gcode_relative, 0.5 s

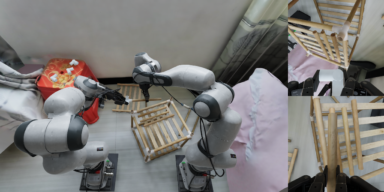R 409 2 398, -35 -15 -93, -90 -22 37, 18. L 371 145 430, -6 -82 -57, 88 23 -42, 47. Camera -170 26 1345, 54 0 -84, 2 -100 2

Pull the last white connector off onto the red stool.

T1 G91 G1 X0.2 Y-0.5 Z0.3 A0.0 B0.0 C0.0 S0.0
T2 G91 G1 X-4.3 Y22.0 Z3.2 A0.0 B0.0 C0.0 S7.2
